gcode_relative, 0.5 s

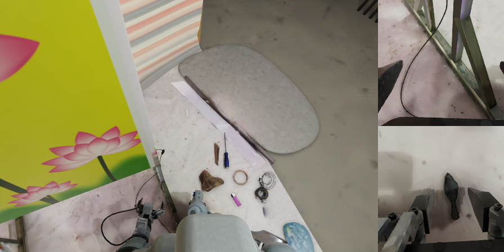R 312 -17 20, 31 -6 -95, -17 -99 0, 40. L 290 219 224, 80 -10 -60, -14 -99 -2, 101. Camera 27 60 1549, 46 -1 -89, 1 -100 2

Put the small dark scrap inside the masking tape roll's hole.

T1 G91 G1 X0.1 Y-0.7 Z-5.6 A0.0 B0.0 C0.0 S0.0
